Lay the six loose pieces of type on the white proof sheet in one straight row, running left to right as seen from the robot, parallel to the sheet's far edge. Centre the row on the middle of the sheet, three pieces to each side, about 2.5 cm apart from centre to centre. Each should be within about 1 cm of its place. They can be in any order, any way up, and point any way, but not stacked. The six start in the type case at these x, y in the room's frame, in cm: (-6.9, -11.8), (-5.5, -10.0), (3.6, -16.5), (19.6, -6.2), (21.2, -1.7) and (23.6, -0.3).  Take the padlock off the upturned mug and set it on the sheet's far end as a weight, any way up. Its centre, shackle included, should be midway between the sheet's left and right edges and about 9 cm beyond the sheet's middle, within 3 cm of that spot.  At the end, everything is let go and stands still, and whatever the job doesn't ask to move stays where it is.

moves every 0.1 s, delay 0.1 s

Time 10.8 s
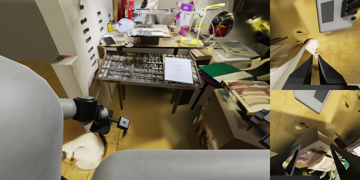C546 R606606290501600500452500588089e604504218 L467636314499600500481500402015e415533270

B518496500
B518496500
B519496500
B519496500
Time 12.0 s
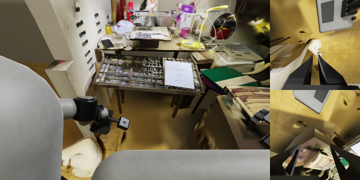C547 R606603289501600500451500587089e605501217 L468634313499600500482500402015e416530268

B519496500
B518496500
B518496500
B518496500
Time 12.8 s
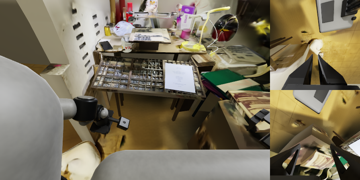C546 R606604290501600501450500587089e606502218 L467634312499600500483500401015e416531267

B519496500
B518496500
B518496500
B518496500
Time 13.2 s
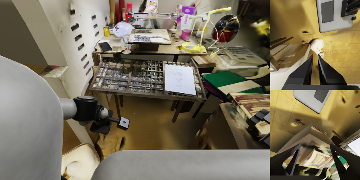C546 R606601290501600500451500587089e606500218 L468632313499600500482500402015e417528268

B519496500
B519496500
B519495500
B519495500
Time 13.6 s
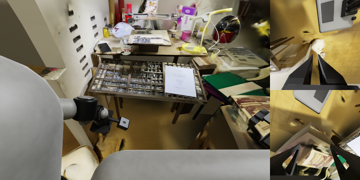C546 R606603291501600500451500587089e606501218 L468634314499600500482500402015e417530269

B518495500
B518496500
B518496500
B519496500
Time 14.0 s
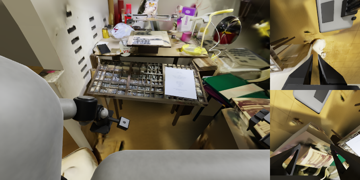C546 R605602288501600500452500587089e604501216 L467633312499600500481500402015e415530268

B519496500
B519496500
B519496500
B518496500
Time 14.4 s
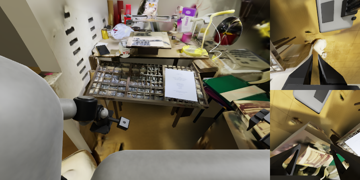C546 R608602291501600501450500587089e608501219 L469633313499600500483500401015e418530267

B518495500
B518495500
B519495500
B519496500
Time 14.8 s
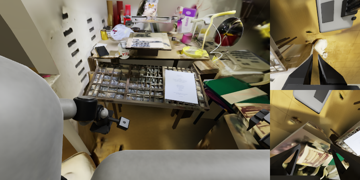C547 R604605290501600500451500587089e603504218 L466636314499600500482500402015e414533269

B519496500
B519496500
B518496500
B518496500
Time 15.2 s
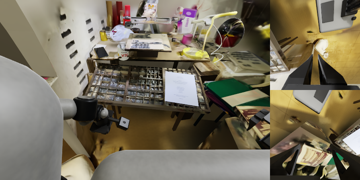C547 R606604290501600500451500587089e605503218 L468635313499600500482500402015e416532268

B518496500
B518496500
B519495500
B519495500
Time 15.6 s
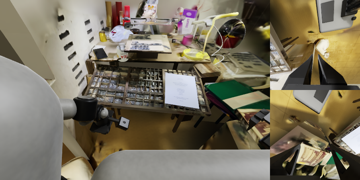C546 R605603288501600500451500587089e604502216 L466634311499600500482500402015e415531266

B519495500
B519496500
B518496500
B518496500
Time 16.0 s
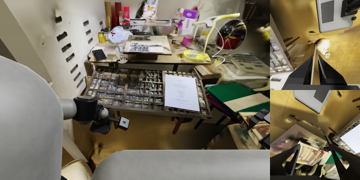C547 R606603287501600500451500587089e605502215 L468634311499600500482500402015e416530266

B518496500
B519496500
B519496500
B519496500
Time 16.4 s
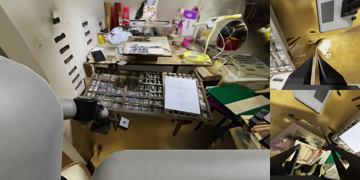C546 R608608291501600500452500587089e606506219 L469638315499600500481500402015e418535271

B519495500
B518495500
B518495500
B518496500
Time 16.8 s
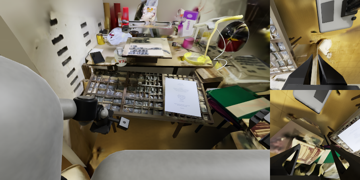C546 R604602290501600501450500586089e605500218 L466633311499600500483500401015e415529266

B518496500
B519496500
B519496500
B519496500
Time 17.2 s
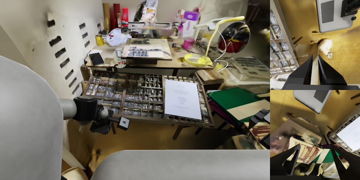C546 R606602288501600500451500587089e606500216 L468633311499600500482500402015e417529266

B519496500
B518496500
B518495500
B518495500
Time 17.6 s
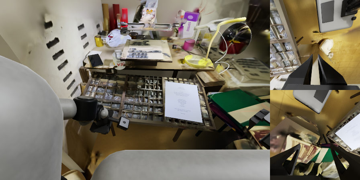C546 R606605289501600500451500587089e605504217 L467636313499600500482500402015e416532268

B519495500
B519496500
B519496500
B519496500
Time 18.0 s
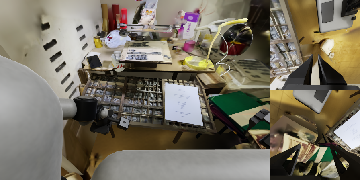C546 R604601288501600501450500587089e604500216 L466632311499600500483500402015e414528266

B518496500
B518496500
B518496500
B518496500
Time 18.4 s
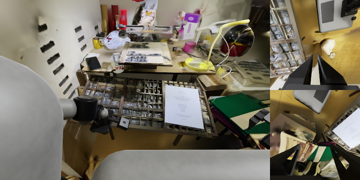C546 R605604289501600501450500587089e605502217 L467635311499600500483500402015e416531266

B519495500
B519495500
B519495500
B519496500
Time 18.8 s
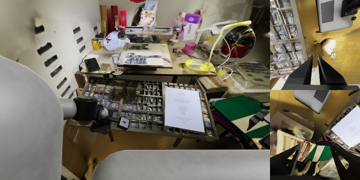C546 R601604287501600500451500587089e600503214 L463635311499600500482500402015e411532266

B518496500
B518496500
B518496500
B519496500
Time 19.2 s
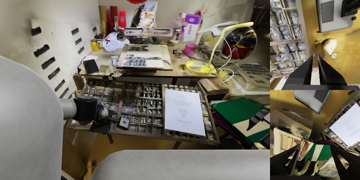C546 R605603290501600501450500587089e605501218 L467634313499600500483500402015e416530268

B519496500
B519496500
B519495500
B518495500
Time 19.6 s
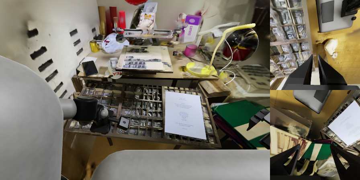C547 R604604289501600500451500587089e603503217 L465635313499600500482500402015e414531268

B518495500
B518496500
B518496500
B519496500
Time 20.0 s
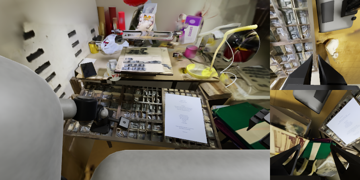C546 R606599286501600500451500587089e605498213 L468630309499600500482500402015e416527264

B519496500
B519496500
B519496500
B518496500
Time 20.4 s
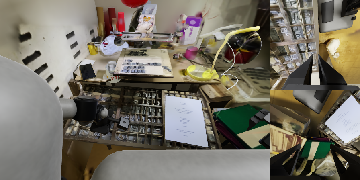C546 R605603289501600500451500587089e604501217 L467633312499600500482500402015e415530267

B518495500
B518495500
B519495500
B519496500
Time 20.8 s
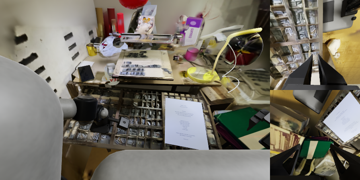C546 R605603293501600501449500586089e606502220 L467634313499600500484500401015e416530268

B519496500
B519496500
B518496500
B518496500
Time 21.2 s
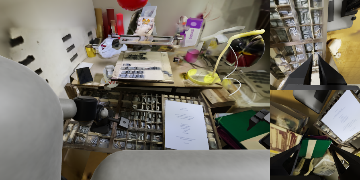C547 R608606293501600500451500587089e607505220 L470637316499600500482500402015e418533271

B518496500
B518496500
B519495500
B519495500
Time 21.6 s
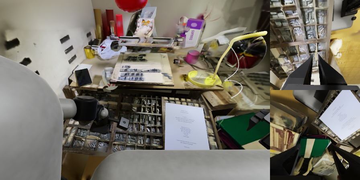C546 R604603289501600500452500588089e602501217 L466633313499600500481500402015e414530269

B514496500
B509497500
hold
hold
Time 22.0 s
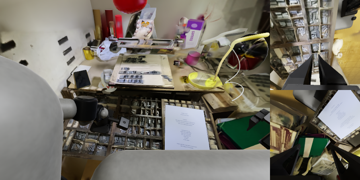C546 R608603293501600500451500587089e607502220 L469634315499600500482500402015e418531270

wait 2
L504503496501506500500
L508505491502513500500
L513508484503522500500
L516509482504528500500
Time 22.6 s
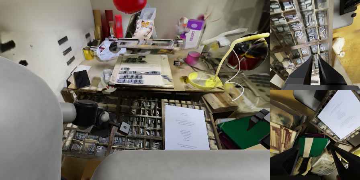C547 R605604290501600501450500587089e605503218 L468637308499600501471501404015e416531266

L518510480504530501500
L518510481505530502500
L518512482505531502500
L518514482505531502500e510502516
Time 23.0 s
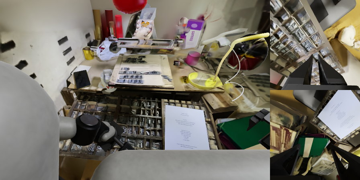C547 R605604290501600501450500587089e605503218 L476641299500600507433505426015e417532267

L512522492504520501500e510512520
L509529501503510500500
L505529506502504500500
L506526501
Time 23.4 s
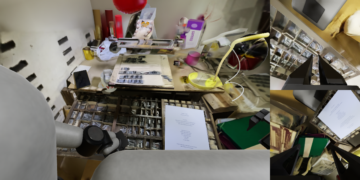C547 R605604290501600501450500587089e605503218 L479651296499599510417505444015e421536273

L504514503
L503504502
L502500502
L502500503
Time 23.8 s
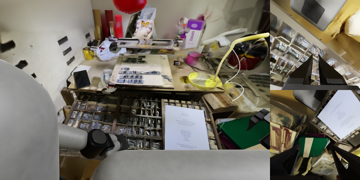C547 R605604290501600501450500587089e605503218 L479656296500599510417505445015e422541276

L502500503
L503500502
L502500502
hold
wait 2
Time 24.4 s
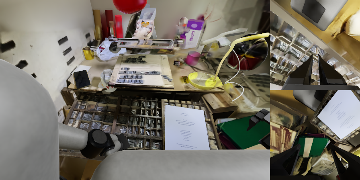C547 R605604290501600501450500587089e605503218 L480656296500599511417506445015e422541276

hold
L501507500
L501514500
L500516499
L499513499
L500506501
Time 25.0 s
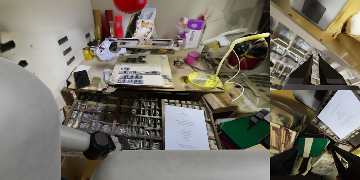C547 R605604290501600501450500587089e605503218 L480661296500599511417506445015e423545277

L499502501
hold
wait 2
L499504500
L499508501
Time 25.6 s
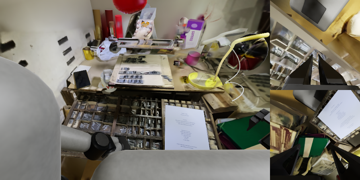C547 R605604290501600501450500587089e605503218 L480662296500599511417506445015e423546278

L500506500500500500494
L501503500500500500494
L500501500500500500488
L500501500500500500492
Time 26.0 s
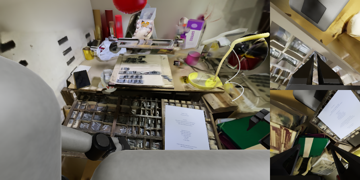C547 R605604290501600501450500587089e605503218 L480663297500599511417506445006e423547278

hold
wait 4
L499493498
L499485498
L499473496
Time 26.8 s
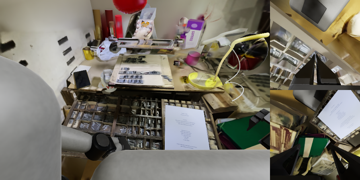C547 R605604290501600501450500587089e605503218 L481662296501599511417507445003e423546278

L497465497
L509464501499504502498
L522466507499507502498
L544478514500513501498
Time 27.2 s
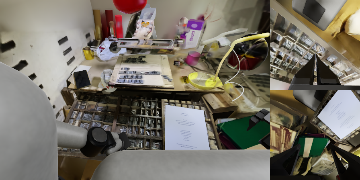C547 R605604290501600501450500587089e605503218 L483650297500599511415505448003e423539277

L556489521500516501498
L562495522500518502498
L560497519499518502498
L561497518498518502498
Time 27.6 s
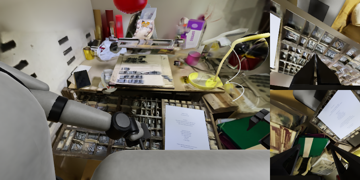C547 R605604290501600501450500587089e605503218 L504645307499599513406504467003e433542289

L560497517498517502498
L561497516499518502498
L561497516499518502498
L561497517498517502498
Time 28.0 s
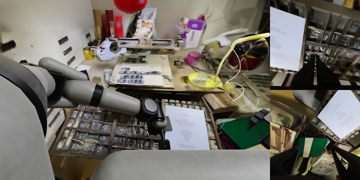C547 R605604290501600501450500587089e605503218 L527644317499599513400500491003e450548300

L561496517498517503498
L550508512499515502498
L541519508499512501498
L521524503499507501498
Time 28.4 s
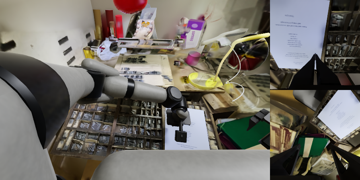C547 R605604290501600501450500587089e605503218 L548646326498599512401496512003e469554306

L509521500
L503511498
L501504498
L500501497
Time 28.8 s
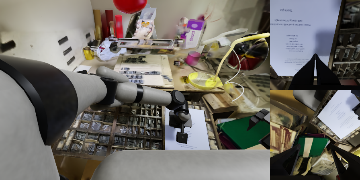C547 R605604290501600501450500587089e605503218 L552653327498599511401496515003e476558305

L500501497
L499501498
L499501498
L499501498
hold
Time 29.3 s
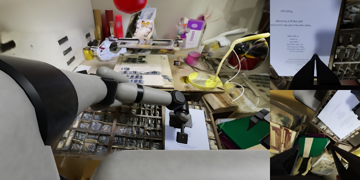C547 R605604290501600501450500587089e605503218 L552653327498599511401496515003e476558305

hold
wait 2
L499501497
L498503494
L499503495500500500515
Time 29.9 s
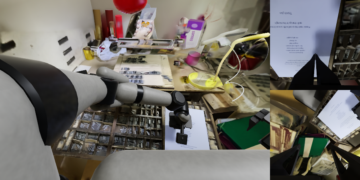C547 R605604290501600501450500587089e605503218 L552653326498599511401496517003e476559305

L499502499500499500515
L499501501500499500512
hold
L499494500
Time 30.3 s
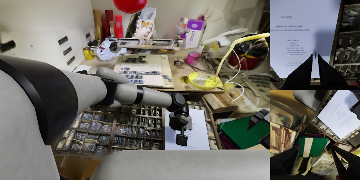C547 R605604290501600501450500587089e605503218 L552654325498599511402496517016e476558305

L500487499
L495474496
L488465496500500500500
L465473493500502501500
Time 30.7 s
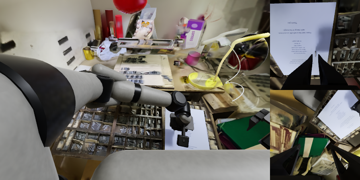C547 R605604290501600501450500587089e605503218 L551648321499599510402497518016e472555305

L445485489500503502500
L433497485499503503500
L433499485500503502500
L436497487501504502500
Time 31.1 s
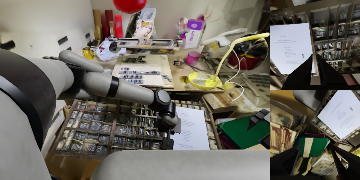C547 R605604290501600501450500587089e605503218 L531642315498600509403496523016e456545303

L436497485500505502500
L436496485500505502500
L436496485500505502500
L437496485500505502500
